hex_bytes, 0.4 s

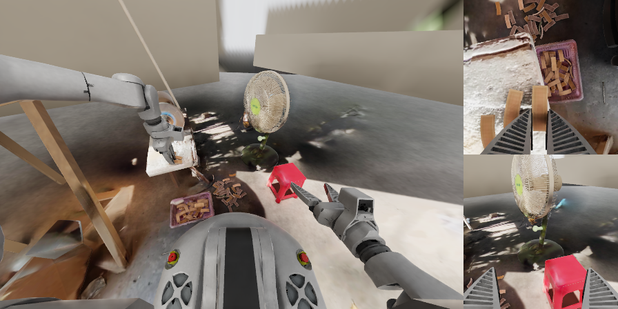R 301 424 294, 2 38 93, 100 1 -3, 119. L -307 479 484, -3 99 9, 11 10 -99, 19. Base. Camera 979, 0 67 74, 100 0 0

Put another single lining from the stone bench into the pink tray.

800800800800800800025A30A5060B7A78DC775FFF800800800
